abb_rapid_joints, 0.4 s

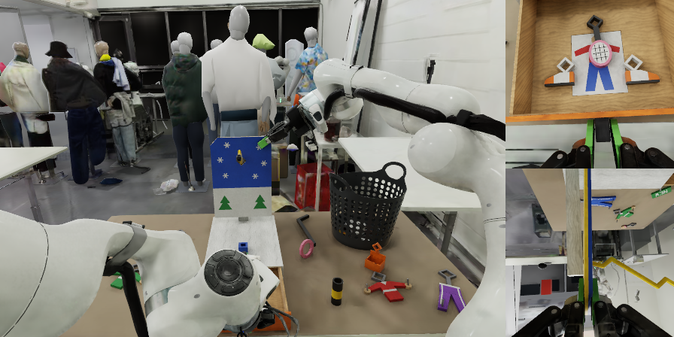R joints -9 37 38 -62 33 106 103, 677 -34 344, -5 81 -58, -100 -3 4, 9. L joints -1 -34 -74 -157 -4 155 -71, 227 24 41, 53 2 -85, 3 -100 0, 17. Camera -309 -14 611, 94 1 -34, 1 -100 -2
T_ROB_R: MoveAbsJ [-9.1,36.6,37.7,-61.6,33.3,106.0,103.2], vmax, fine, tool0;
T_ROB_R: g_MoveTo 8.9;
T_ROB_L: MoveAbsJ [-1.1,-33.5,-74.1,-156.6,-4.4,155.3,-70.6], vmax, fine, tool0;
T_ROB_L: g_MoveTo 17.2;

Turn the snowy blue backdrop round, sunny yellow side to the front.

T_ROB_R: g_MoveTo 0.1;
T_ROB_L: MoveAbsJ [-5.8,-35.0,-73.4,-157.3,-6.4,153.1,-72.2], vmax, fine, tool0;
T_ROB_L: g_MoveTo 0.0;
